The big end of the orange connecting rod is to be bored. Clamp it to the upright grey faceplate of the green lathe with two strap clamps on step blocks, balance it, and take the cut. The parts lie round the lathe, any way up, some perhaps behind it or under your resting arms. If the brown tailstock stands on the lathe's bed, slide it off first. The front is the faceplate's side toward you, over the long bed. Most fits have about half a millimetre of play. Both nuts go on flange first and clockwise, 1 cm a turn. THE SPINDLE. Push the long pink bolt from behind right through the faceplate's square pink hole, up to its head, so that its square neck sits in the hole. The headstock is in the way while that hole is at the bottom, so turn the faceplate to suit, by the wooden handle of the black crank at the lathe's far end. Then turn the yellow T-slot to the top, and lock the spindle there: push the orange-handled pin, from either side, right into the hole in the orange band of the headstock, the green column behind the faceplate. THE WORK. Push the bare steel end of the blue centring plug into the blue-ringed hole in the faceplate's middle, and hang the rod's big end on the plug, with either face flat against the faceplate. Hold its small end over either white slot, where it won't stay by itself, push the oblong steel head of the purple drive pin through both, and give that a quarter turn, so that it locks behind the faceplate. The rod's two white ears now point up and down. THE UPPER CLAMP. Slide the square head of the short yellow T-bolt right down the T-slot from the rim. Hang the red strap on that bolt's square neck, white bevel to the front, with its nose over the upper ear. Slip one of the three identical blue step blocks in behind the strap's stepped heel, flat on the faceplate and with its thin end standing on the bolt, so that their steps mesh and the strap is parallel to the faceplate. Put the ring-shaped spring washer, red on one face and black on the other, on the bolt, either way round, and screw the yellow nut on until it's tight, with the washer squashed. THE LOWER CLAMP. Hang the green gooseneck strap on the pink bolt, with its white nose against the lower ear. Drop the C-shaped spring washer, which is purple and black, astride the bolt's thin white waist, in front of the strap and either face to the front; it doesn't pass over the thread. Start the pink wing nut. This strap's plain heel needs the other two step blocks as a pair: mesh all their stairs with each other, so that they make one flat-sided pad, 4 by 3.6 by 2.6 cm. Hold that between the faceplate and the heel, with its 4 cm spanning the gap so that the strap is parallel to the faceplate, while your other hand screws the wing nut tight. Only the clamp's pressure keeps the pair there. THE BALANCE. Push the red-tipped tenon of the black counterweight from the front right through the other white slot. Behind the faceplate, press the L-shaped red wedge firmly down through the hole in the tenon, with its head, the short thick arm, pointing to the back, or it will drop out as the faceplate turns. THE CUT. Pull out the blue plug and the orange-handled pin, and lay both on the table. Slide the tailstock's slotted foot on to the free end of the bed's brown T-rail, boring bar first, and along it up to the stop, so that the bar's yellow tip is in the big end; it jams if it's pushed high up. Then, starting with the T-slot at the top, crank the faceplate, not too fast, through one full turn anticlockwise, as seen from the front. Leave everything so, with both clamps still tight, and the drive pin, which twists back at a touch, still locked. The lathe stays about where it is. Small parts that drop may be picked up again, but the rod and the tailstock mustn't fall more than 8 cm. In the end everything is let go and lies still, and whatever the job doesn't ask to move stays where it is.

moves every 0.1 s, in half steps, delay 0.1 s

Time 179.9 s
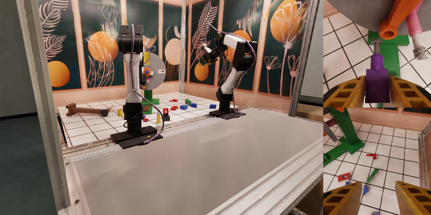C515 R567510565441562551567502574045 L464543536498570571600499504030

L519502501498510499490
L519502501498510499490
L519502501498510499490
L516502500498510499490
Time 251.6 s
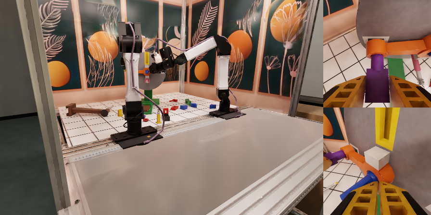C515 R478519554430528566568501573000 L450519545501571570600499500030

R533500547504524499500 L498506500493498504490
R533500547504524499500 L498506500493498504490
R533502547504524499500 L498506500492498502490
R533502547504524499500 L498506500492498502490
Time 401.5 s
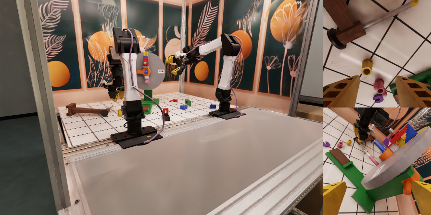C515 R511513562409530473459438567092 L434559509496599510543493590049

L525520446477500489500
L522512455481500490500
L516506467486500493500
L511502477490500494500
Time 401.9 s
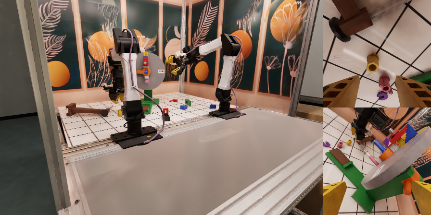C515 R511513562409530473459438567092 L436562505499600503543498590049

L507500486493500498500
L504500493
hold
hold
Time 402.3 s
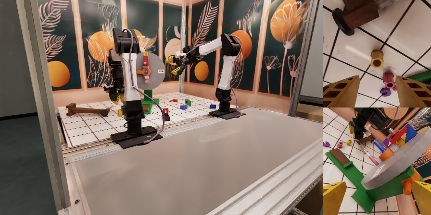C515 R511513562409530473459438567092 L437562502501600499542500591049

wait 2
L499490502500514500500
L496480501500526500500
L494468501500538502500
L491458504503544503500
L490472509505536503500
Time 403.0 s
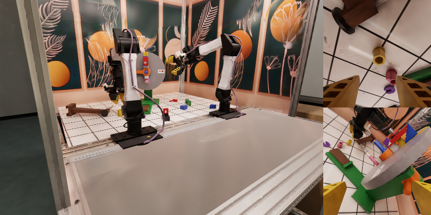C515 R511513562409530473459438567092 L438561501502600497550502586049

L492486508505526503500
L494498508505516503500
L494504508505512503500
L494510508505510503500
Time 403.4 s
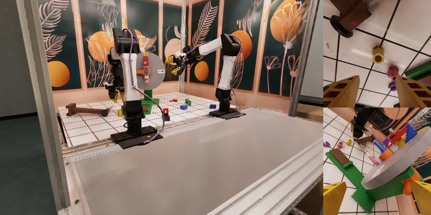C515 R511513562409530473459438567092 L438560501502600497559502581049

L494514508505510503500
L491512513507508504500
L488508519509508504500
L489502521510506506500
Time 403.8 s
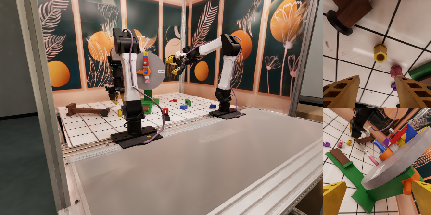C515 R511513562409530473459438567092 L438562500503600495561503579049

L489500521509506504500
L488500519509506504500
L488500519509506504500
L490500517507504504500
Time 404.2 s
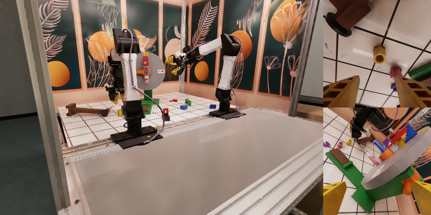C515 R511513562409530473459438567092 L438562501502600496562502579049

L493500512505502503500
L496500507
L497500503
hold
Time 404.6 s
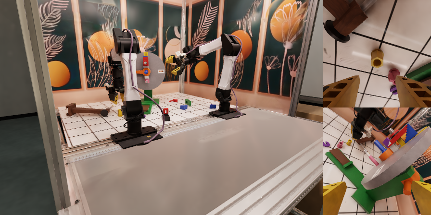C515 R511513562409530473459438567092 L437562502501600499563500578049

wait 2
L498504499
L498510499
L498516499
L500522498
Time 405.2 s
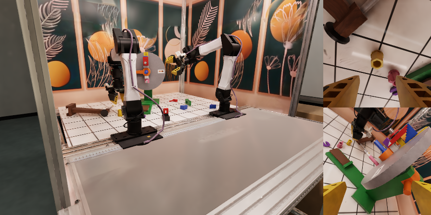C515 R511513562409530473459438567092 L437562503500600500563500578049

L499524496
L500524498
L500522498
L500522498
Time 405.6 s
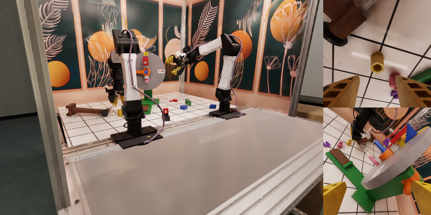C515 R511513562409530473459438567092 L437565503501600499563500578049

L500522498
L500524498
L498524499
L500522498
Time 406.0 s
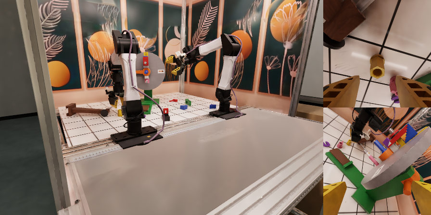C515 R511513562409530473459438567092 L437568503501600499563500578049

L500522498
L500522498
L500522498
L500522498
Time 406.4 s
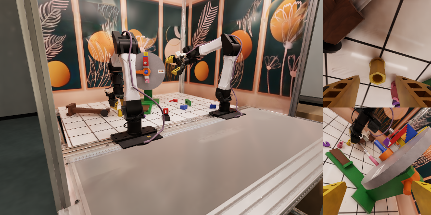C515 R511513562409530473459438567092 L436571503501600499563500578049

L500522498
L499522496
L499522496
L501522496
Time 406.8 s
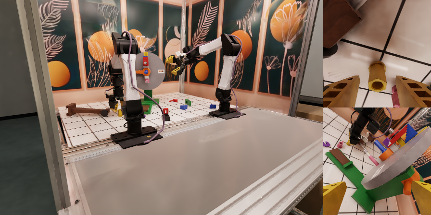C515 R511513562409530473459438567092 L436574503501600499563500578049

L501522498
L501516498
L501510498
L501506498
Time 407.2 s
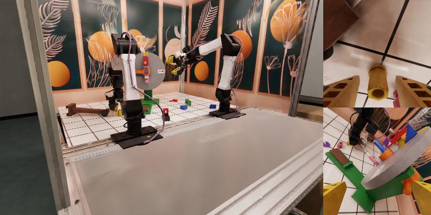C515 R511513562409530473459438567092 L436577503501600499563500578049

L501504496
L501504496
L501502498
hold
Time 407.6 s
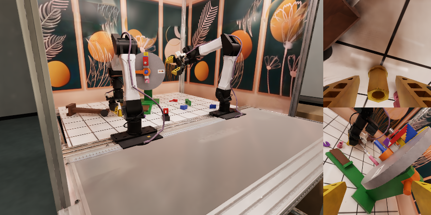C515 R511513562409530473459438567092 L436577503501600499563500578049

hold
L500500498500502500463
L500502498500502500463
L500500498500502500480
L500500500500500502489
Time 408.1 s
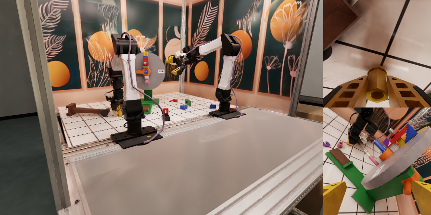C515 R511513562409530473459438567092 L436577502501600499563500578024

L500500500500500502489
L500500500500500502489
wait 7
L501500496
L504470499502500500490
L509442502503500497490
L519410516517494496490
L530378527531488492490
L539368540546484488490
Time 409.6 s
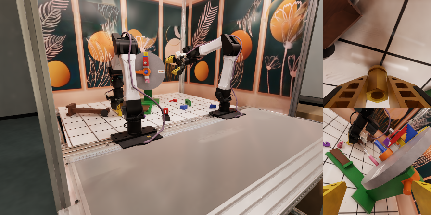C515 R511513562409530473459438567092 L437574502501600501563499578024

L549376545551480483490
L555394546552482478490
L559410545552482476490
L561416544553484474490
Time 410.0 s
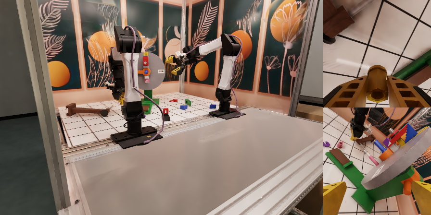C515 R511513562409530473459438567092 L441559507503597522555480581024

L559412551558484475490
L554404558562484478490
L553398561565484479490
L551394561567484479490
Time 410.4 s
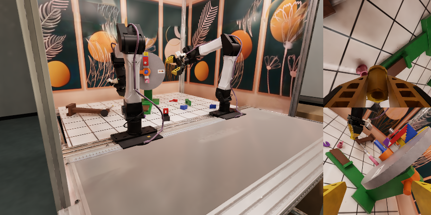C515 R511513562409530473459438567092 L448552510509590542546459579024

L547390562569484478490
L545386563569484478490
L541382564569484480490
L541376564572484482490
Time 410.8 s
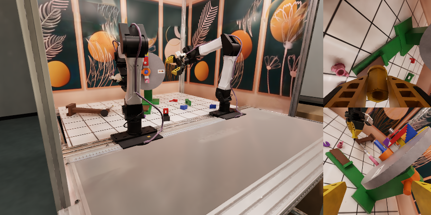C515 R511513562409530473459438567092 L454544514510577563535438571024

L541372562572484482490
L538366560574484483490
L536362559574482483490
L532358554576482483490
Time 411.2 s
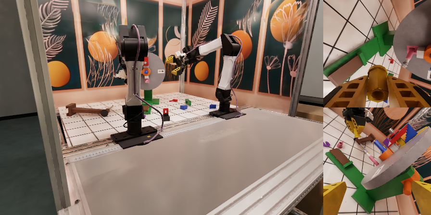C515 R511513562409530473459438567092 L461536520511560579525421556024

L531354548578480482490
L527348541579480480490
L527342534579482478490
L526338528580482473490
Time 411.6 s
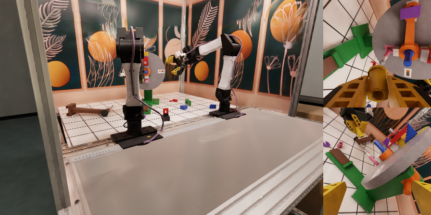C515 R511513562409530473459438567092 L467529525507540591515409539024

L515356519567486479490
L518356512566488477490
L511368520559490481490
L515380527555492482490
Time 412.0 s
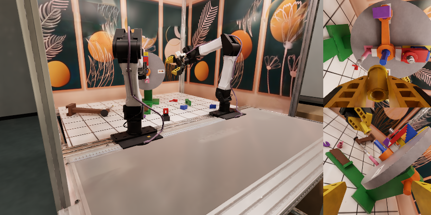C515 R511513562409530473459438567092 L470519529503520598505402520024

L512396532547494484490
L508410525538496486490
L505408519534498489490
L505404519533500492490
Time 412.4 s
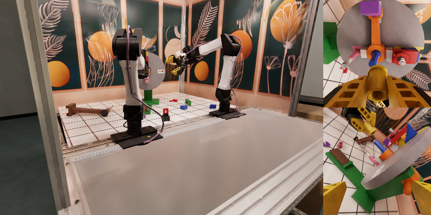C515 R511513562409530473459438567092 L471517533501511599500401511024

L505406521531500494490
L506406523531502494490
L506406523532502496490
L506406523532502496490
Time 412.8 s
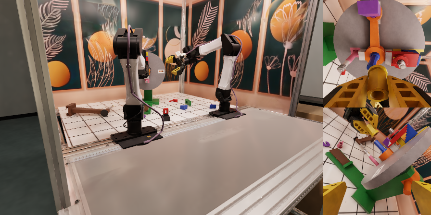C515 R511513562409530473459438567092 L471517536500511599499401511024

L505406519532502496490
L505406513530502494490
L504406507530502494490
L506408507530502494490
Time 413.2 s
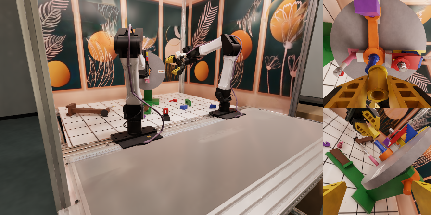C515 R511513562409530473459438567092 L471516538500510600499400510024

L505412505528502495490
L505412505528502497490
L505422503526502497490
L504444499520502497490
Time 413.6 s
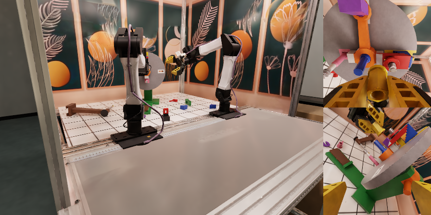C515 R511513562409530473459438567092 L471511539500504600498400504024

L503470497512502499490
L503486497
L503492497
L503496497
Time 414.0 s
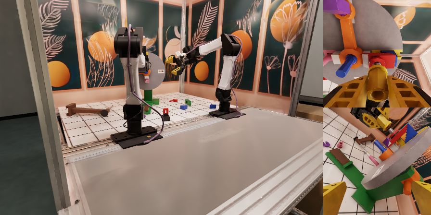C515 R511513562409530473459438567092 L471506539500497600497400497024

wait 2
L504500499
L504500501498502500490
L505500503
L506500507
L504502509
L504506509
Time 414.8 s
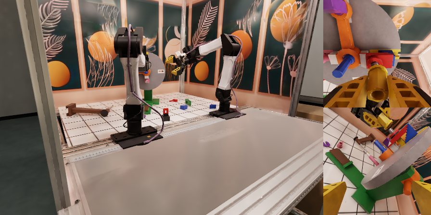C515 R511513562409530473459438567092 L472504539500496600497400496024

L502512510
L502514508
L502516508
L504516507
L504516507
L502514508
L502514508
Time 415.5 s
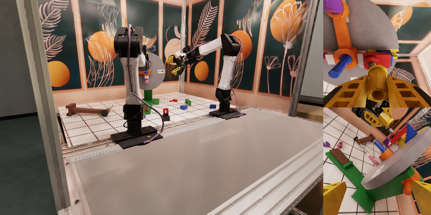C515 R511513562409530473459438567092 L472504540501495600497400495024

L503512505
L502510501
L502506501
L502506500
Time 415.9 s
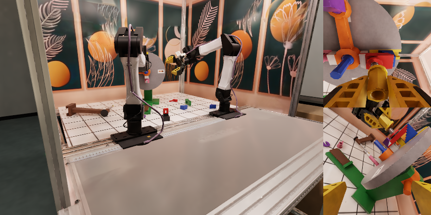C515 R511513562409530473459438567092 L472505540501496600497400496024

L500506500
L500508502
L500512502496502501490
L500510502
L500508502
L498506500
L496506501
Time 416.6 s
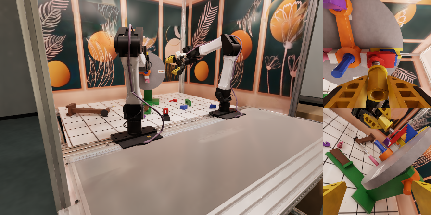C515 R511513562409530473459438567092 L472505540502497600497400497024

L496506501
L496506501
L496506501
L496504501
L496502501
hold
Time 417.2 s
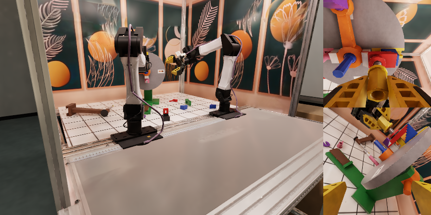C515 R511513562409530473459438567092 L473506541502498600497400498024

hold
hold
hold
hold
L496498501500498500490
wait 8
L499500502
L499500502500498500490
hold
hold
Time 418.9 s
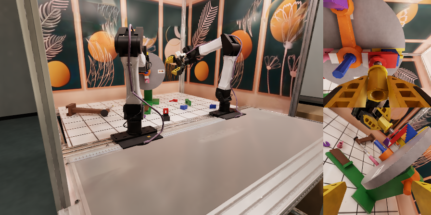C515 R511513562409530473459438567092 L473506541502498600497400498024

L496498499
L496498499
L496498499
hold
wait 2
